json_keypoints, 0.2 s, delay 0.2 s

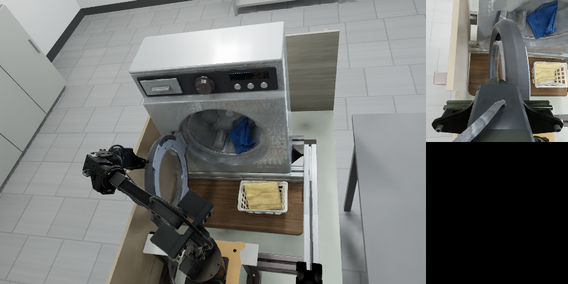R 180 159 324, 56 -14 -81, 2 -98 19, 0. Camera -199 -253 927, 57 30 -77, 19 -95 -24
{"arm": {"points": [112.7, 176.3, 421.6, 179.9, 169.0, 322.0, 180.3, 149.4, 325.7]}}

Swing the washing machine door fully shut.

{"arm": {"points": [114.4, 110.2, 423.2, 182.1, 103.7, 323.8, 182.4, 84.0, 327.3]}}
